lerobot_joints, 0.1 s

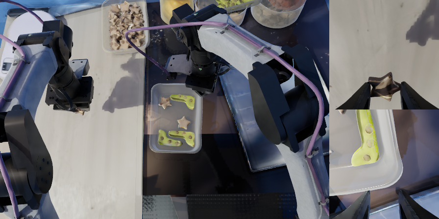R joints 22 132 107 -68 0 -43, 398 -91 59, -7 -2 -100, 90 -43 -5, 30. L joints -4 119 94 -67 0 3, 382 222 96, -5 0 -100, -13 -99 0, 31. Camera -1 8 860, 41 1 -91, -14 -99 -8
{"right_j1.pos": 21.9, "right_j2.pos": 132.3, "right_j3.pos": 106.8, "right_j4.pos": -68.3, "right_j5.pos": -0.2, "right_j6.pos": -43.0, "right_grip.pos": 33, "left_j1.pos": -4.2, "left_j2.pos": 119.3, "left_j3.pos": 93.6, "left_j4.pos": -67.2, "left_j5.pos": -0.1, "left_j6.pos": 3.1, "left_grip.pos": 34}

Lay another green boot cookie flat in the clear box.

{"right_j1.pos": 17.4, "right_j2.pos": 125.6, "right_j3.pos": 102.5, "right_j4.pos": -67.1, "right_j5.pos": -0.1, "right_j6.pos": -43.0, "right_grip.pos": 35, "left_j1.pos": -11.0, "left_j2.pos": 116.5, "left_j3.pos": 92.3, "left_j4.pos": -66.7, "left_j5.pos": 0.2, "left_j6.pos": -2.2, "left_grip.pos": 32}
